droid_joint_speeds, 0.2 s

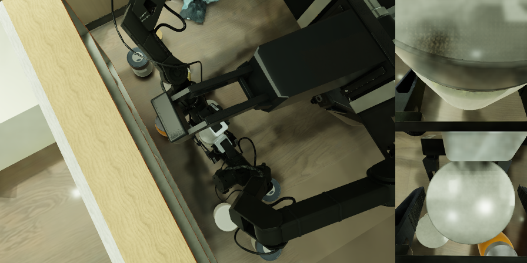R joints 61 94 -71 -2 -23 -81, 281 13 261, -11 57 -82, 98 20 1, 98. L joints -34 105 -44 -64 -27 67, 276 15 182, 18 -87 -46, -98 -21 1, 82. Camera 382 118 1055, -8 -16 -98, -89 46 0

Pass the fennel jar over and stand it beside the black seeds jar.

[-0.01, -0.01, 0.00, 0.02, 0.01, 0.02, 0.00, 0.03, 0.01, 0.02, -0.03, -0.04, 0.00, 0.42]
